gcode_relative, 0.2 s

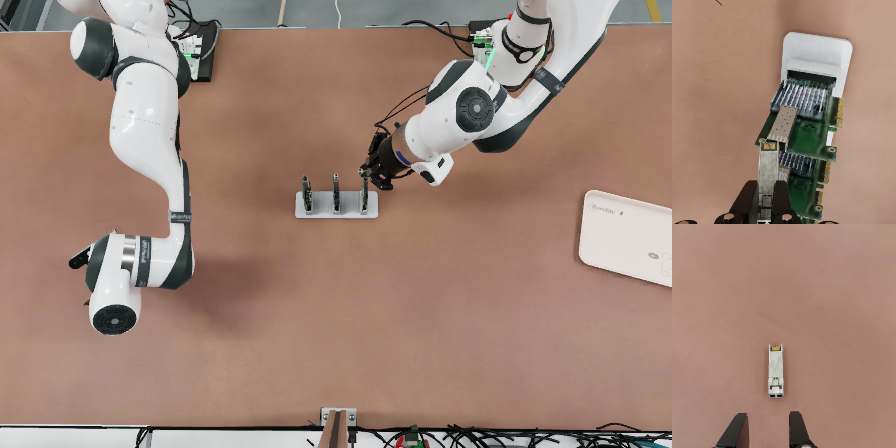R 599 -546 71, -55 -45 -71, -64 77 0, 28. L 439 77 206, -15 -42 -90, 97 8 -21, 13. Camera 862 25 1042, -33 -2 -94, 0 100 -2

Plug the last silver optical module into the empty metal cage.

T1 G91 G1 X0.0 Y0.0 Z0.0 A0.0 B0.0 C0.0 S28.4
T2 G91 G1 X2.9 Y-2.2 Z-0.3 A0.0 B0.0 C0.0 S0.0
